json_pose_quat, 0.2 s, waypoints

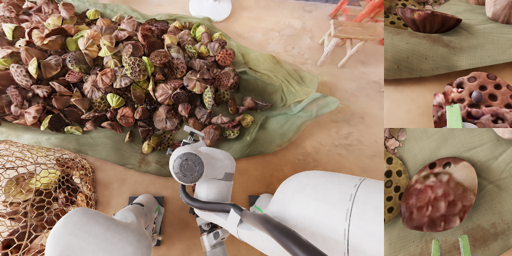R 254 122 137, 21 11 -97, -30 -94 -17, 20. L 86 48 48, 88 27 -39, 30 -95 0, 0. Camera 172 76 779, 32 0 -95, 0 -100 0
{"right": {"position": [0.254, 0.122, 0.137], "rotation": [0.073, -0.980, 0.159, -0.093], "gripper": 0.020}, "left": {"position": [0.086, 0.048, 0.048], "rotation": [0.083, -0.825, -0.126, -0.545], "gripper": 0.000}}

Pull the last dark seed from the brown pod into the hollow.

{"right": {"position": [0.200, 0.083, 0.132], "rotation": [0.057, -0.985, 0.147, -0.069]}, "left": {"position": [0.082, 0.050, 0.038], "rotation": [0.086, -0.827, -0.130, -0.541]}}
